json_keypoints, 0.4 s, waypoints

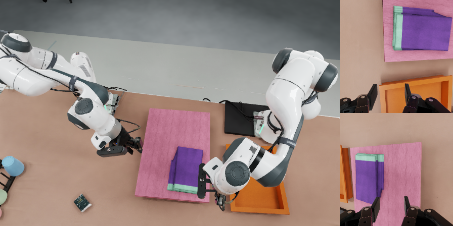R 358 -166 290, -3 41 -91, 6 -91 -41, 45. L 474 199 291, -21 -2 -98, -98 -5 21, 49. Camera 854 64 1334, -57 -9 -82, -16 99 0
{"right": {"points": [361.2, -215.2, 399.7, 355.6, -136.8, 303.3, 359.4, -196.1, 276.8]}, "left": {"points": [499.2, 202.0, 408.3, 439.7, 197.7, 298.5, 507.5, 201.0, 283.7]}}

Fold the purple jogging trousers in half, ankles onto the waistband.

{"right": {"points": [361.3, -215.3, 399.6, 355.9, -137.0, 303.2, 359.7, -196.3, 276.7]}, "left": {"points": [487.5, 203.7, 401.6, 431.0, 202.4, 290.1, 499.4, 205.0, 277.2]}}
